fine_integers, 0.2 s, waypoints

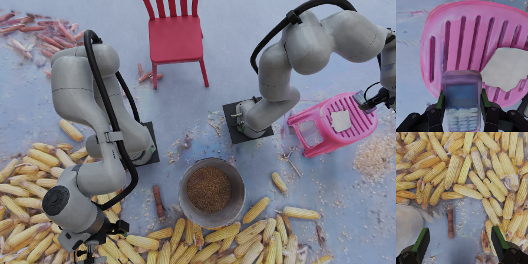R 346 -390 516, 47 2 -88, -2 -100 -3, 91. L 67 787 394, 0 -1 -100, 33 -94 0, 54. Camera 220 -47 1388, -20 5 -98, 23 97 0
34626,-38960,51645,-30277,358,-7498,9080,6702,78693,39367,30916,5229,-90,5354

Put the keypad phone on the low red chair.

34627,-38963,51649,-30278,356,-7500,9080,2173,75901,39872,30470,7359,71,1287
